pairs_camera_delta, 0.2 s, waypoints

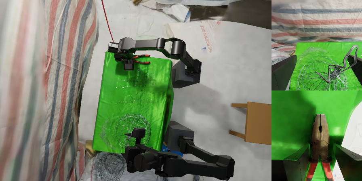R -40 -209 1028, 2 7 100, -1 -100 7, 40. L -49 251 730, -75 -8 66, 15 -99 5, 86. Camera 1024, 0 -6 -100

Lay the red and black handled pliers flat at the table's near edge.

R: position x=+0 y=+2 z=+1 rotation rx=-0.4 ry=+0.2 rz=+0.1 grip=-40 | L: position x=+0 y=+0 z=+0
